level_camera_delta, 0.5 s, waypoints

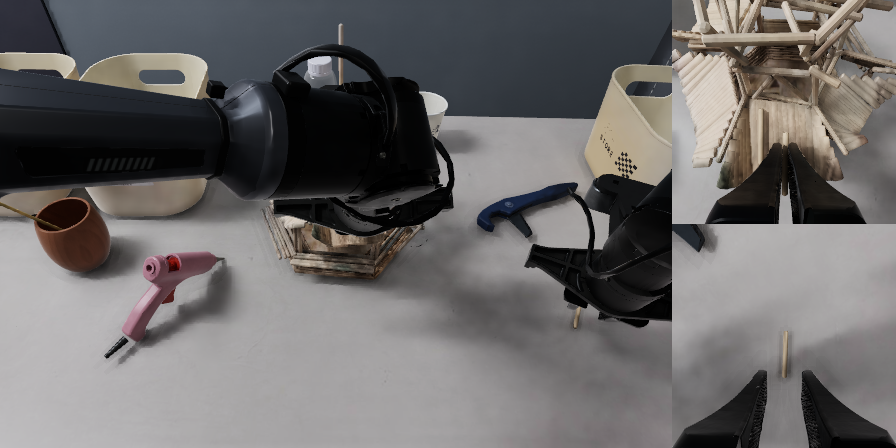R 287 411 289, 18 93 33, 88 0 -47, 25. L 24 335 349, -5 81 59, 100 1 6, 3. Camera 463, 1 71 71, 100 -1 0

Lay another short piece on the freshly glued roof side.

R500500500500500500501 L498492504502499498497
